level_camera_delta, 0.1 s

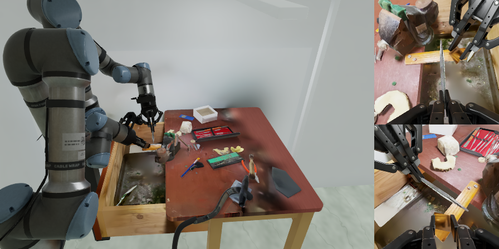R -187 716 983, 47 71 53, 75 0 -66, 27. L -164 700 1081, 17 84 -51, -99 12 -12, 5. Camera 742, 0 53 85, 100 -1 0

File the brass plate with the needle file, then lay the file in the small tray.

R500496499500500500473 L498482523501496501495
